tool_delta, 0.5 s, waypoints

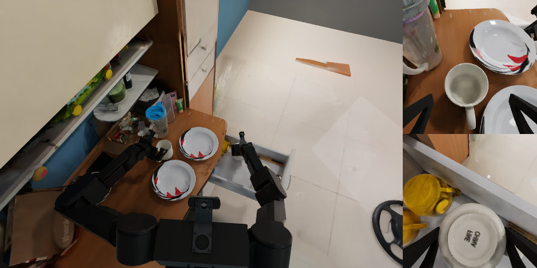R 235 1275 773, -11 80 59, 99 2 16, 81. L -220 1058 651, 48 65 59, 82 -9 -56, 99. Camera 1199, 0 82 57, 100 0 0

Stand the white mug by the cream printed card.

R529509395550517540459 L543581533467528485501
